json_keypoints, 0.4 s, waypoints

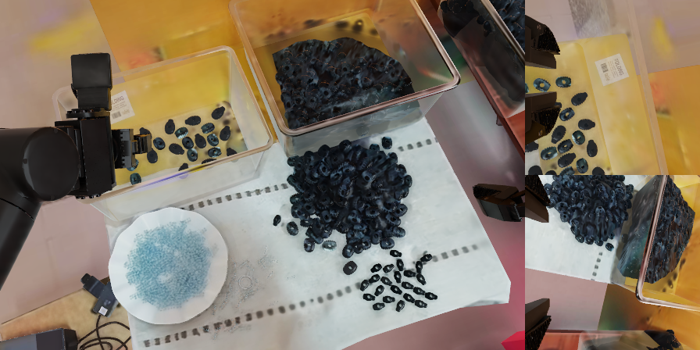R 327 -375 175, 57 8 -82, 19 -98 4, 82. L 616 119 80, 48 -10 -87, -29 -96 -5, 27. Camera 172 46 879, 35 -14 -92, -37 -93 0
{"right": {"points": [258.5, -384.2, 272.9, 316.9, -324.9, 172.4, 336.7, -425.3, 176.9]}, "left": {"points": [558.2, 130.5, 184.5, 609.3, 96.3, 78.7, 623.0, 141.7, 81.4]}}

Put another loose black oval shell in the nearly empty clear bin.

{"right": {"points": [258.6, -384.1, 273.0, 316.9, -325.0, 172.4, 336.7, -425.2, 176.9]}, "left": {"points": [499.9, 128.4, 276.8, 546.1, 88.2, 170.8, 565.2, 132.2, 173.4]}}
